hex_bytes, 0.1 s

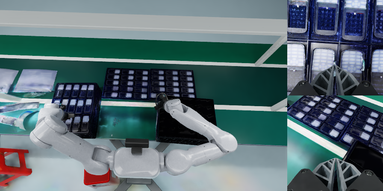R 126 1059 494, -27 80 54, 89 0 45, 0. L -530 1133 391, -2 98 20, 100 0 7, 3. Camera 1338, 1 89 46, 100 -1 0

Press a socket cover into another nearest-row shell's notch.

800800800800800800FFF7E67FE85F800800800FFF
